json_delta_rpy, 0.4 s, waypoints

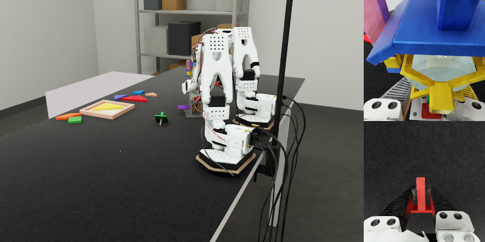R 165 -313 71, 0 2 -100, 89 -46 -1, 9. L 172 -149 76, 54 -76 -36, -82 -57 -1, 37. Camera -224 738 340, 42 -84 -35, -89 -45 0

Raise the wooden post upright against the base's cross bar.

{"right": {"position": {"x": 15.7, "y": 19.7, "z": 0.0}, "rotation": {"roll": -0.2, "pitch": 0.3, "yaw": -26.6}, "grip": 0.00}, "left": {"position": {"x": -24.9, "y": 35.2, "z": 12.9}, "grip": 0.35}}
